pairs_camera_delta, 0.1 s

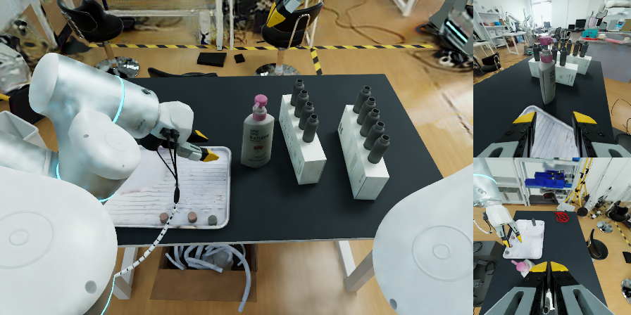R 80 -319 719, -58 52 62, -2 -78 63, 0. L -69 -23 776, 65 17 74, 47 68 -57, 57. Camera 757, 1 -63 -78

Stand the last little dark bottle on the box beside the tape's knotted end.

R: position x=+0 y=+0 z=+0 rotation rx=+0.0 ry=+0.0 rz=+0.0 | L: position x=-93 y=-16 z=+18 rotation rx=+0.4 ry=-0.6 rz=-1.4 grip=+1
